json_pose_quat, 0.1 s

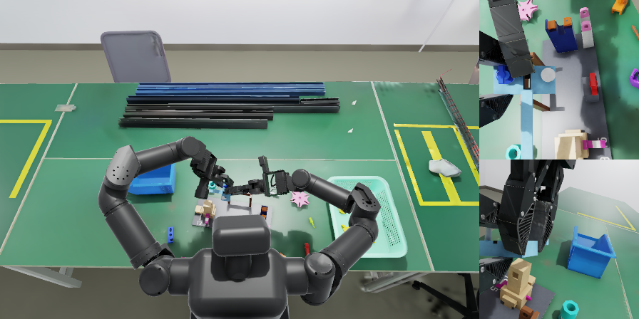R 406 48 227, 3 90 -43, 30 -42 -86, 38. L 433 60 237, 6 -35 -93, 27 91 -33, 36. Camera -161 -12 1384, 54 1 -84, 1 -100 -1
{"right": {"position": [0.406, 0.048, 0.227], "rotation": [0.525, -0.837, -0.123, -0.092], "gripper": 0.038}, "left": {"position": [0.433, 0.060, 0.237], "rotation": [0.056, 0.128, 0.975, -0.174], "gripper": 0.036}}

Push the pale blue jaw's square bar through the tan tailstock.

{"right": {"position": [0.404, 0.040, 0.230], "rotation": [0.524, -0.838, -0.122, -0.092], "gripper": 0.039}, "left": {"gripper": 0.000}}
